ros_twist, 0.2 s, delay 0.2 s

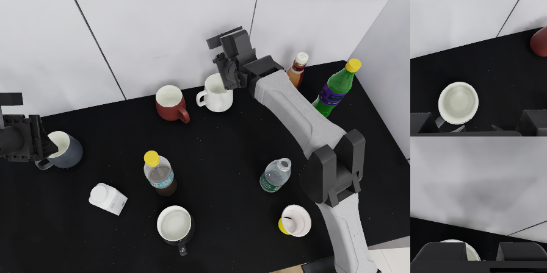R 609 -209 95, 71 -1 -71, 10 -99 11, 7. L 500 306 152, 51 -33 -80, -37 -92 15, 36. Camera 152 1 749, 41 -12 -90, -28 -96 0

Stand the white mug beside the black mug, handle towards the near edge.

right_twist: {linear: {x: -0.002, y: 0.002, z: -0.001}, angular: {x: -0.01, y: -0.01, z: 0.00}}
right_gripper: {position: 0.000}
left_twist: {linear: {x: 0.000, y: 0.000, z: 0.000}, angular: {x: 0.00, y: 0.00, z: 0.00}}
left_gripper: {position: 0.036}
